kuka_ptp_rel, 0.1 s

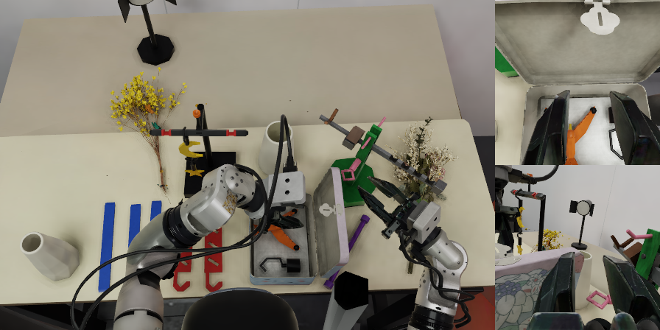R joints -4 -35 -31 -7 43 2 61, 284 -219 201, 71 68 16, 66 -73 16, 21. L joints -77 18 -35 -6 -14 73 -62, 254 -102 156, -7 -74 -66, -100 8 1, 29. Camera -9 -3 864, 46 -2 -89, -5 -100 -1

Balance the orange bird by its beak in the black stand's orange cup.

R: PTP_REL {A1 -1.96, A2 -1.49, A3 0.75, A4 0.28, A5 0.39, A6 0.00, A7 2.24}
R: GRIP(19.7)
L: PTP_REL {A1 -1.74, A2 0.66, A3 -3.35, A4 1.50, A5 0.54, A6 -0.04, A7 -1.05}
L: GRIP(28.4)
